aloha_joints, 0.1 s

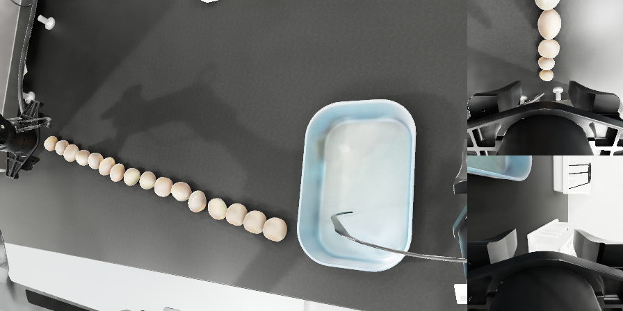R joints 40 71 -15 51 -33 65, 285 -183 136, 89 18 -41, 42 -4 90, 70. L joints 38 115 -88 29 44 -54, 341 666 106, 15 53 -83, -97 25 -2, 70. Camera 172 -218 693, 19 53 -83, 12 -85 -52
[0.670, 2.014, -1.544, 0.512, 0.762, -0.950, 0.82, 0.700, 1.232, -0.256, 0.884, -0.580, 1.142, 0.81]

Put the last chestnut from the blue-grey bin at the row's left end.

done
